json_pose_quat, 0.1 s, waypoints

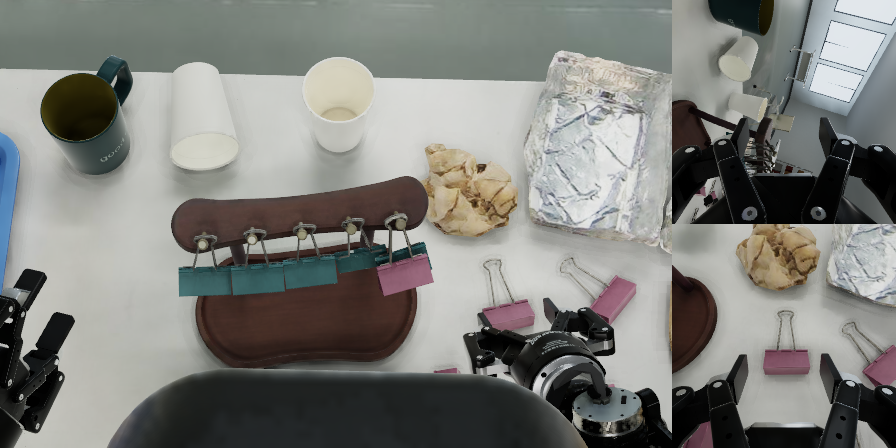R 361 -191 50, 64 16 -75, 24 -97 -1, 68. L 320 249 213, 92 -31 -22, 28 16 95, 67. Camera 48 -13 1149, 35 1 -94, 2 -100 0
{"right": {"position": [0.361, -0.191, 0.050], "rotation": [0.045, -0.930, -0.111, -0.347], "gripper": 0.068}, "left": {"position": [0.320, 0.249, 0.213], "rotation": [0.546, 0.576, 0.529, 0.300], "gripper": 0.067}}

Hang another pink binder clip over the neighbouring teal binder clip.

{"right": {"position": [0.362, -0.191, 0.044], "rotation": [0.046, -0.930, -0.111, -0.347]}, "left": {"rotation": [0.545, 0.579, 0.527, 0.300], "gripper": 0.068}}
